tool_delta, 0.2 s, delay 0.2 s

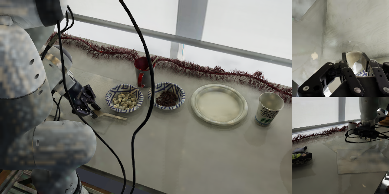R -195 878 735, 56 82 -11, 19 0 98, 35. Camera 912, 0 73 68, 100 0 0

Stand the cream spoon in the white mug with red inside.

R424512411500516498465
